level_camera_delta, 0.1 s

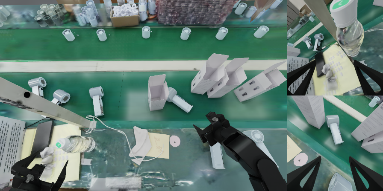R 247 544 104, -28 72 63, 82 -17 55, 75. L -337 492 -38, 0 62 78, 85 41 -33, 99. Camera 643, -1 92 39, 100 2 0

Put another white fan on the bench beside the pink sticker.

R491506528498492498499
